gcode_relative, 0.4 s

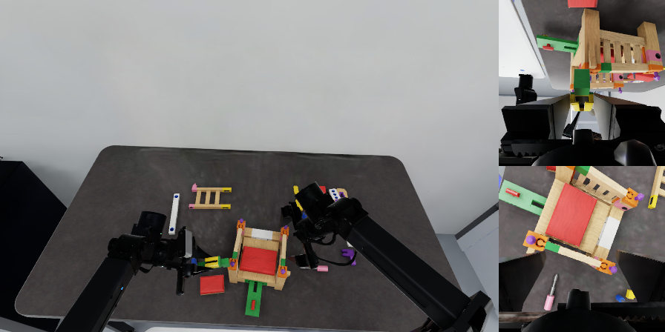R 270 -58 199, 12 41 -90, 94 25 24, 82. L 203 149 186, 11 -79 -60, 99 14 -1, 26. Camera -55 41 886, 66 1 -75, 4 -100 2

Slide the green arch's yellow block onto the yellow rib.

T1 G91 G1 X-19.1 Y41.8 Z6.0 A3.2 B4.9 C-1.1 S33.5
T2 G91 G1 X-3.1 Y-0.1 Z-0.6 A0.0 B0.0 C-0.2 S0.0
